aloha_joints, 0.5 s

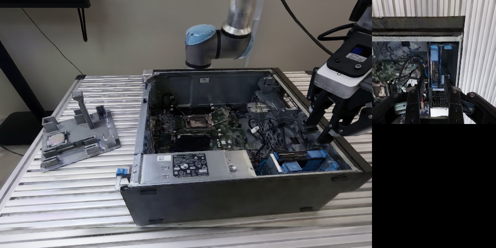R joints 90 -79 91 -102 -90 -270, 569 132 232, -1 0 -100, 100 -1 -1, 37. Camera 788 -135 469, -72 8 -69, 9 100 2
[1.567, -1.379, 1.588, -1.787, -1.571, -4.710, 0.42]

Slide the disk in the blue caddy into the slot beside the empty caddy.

[1.567, -1.394, 1.512, -1.696, -1.571, -4.710, 0.59]
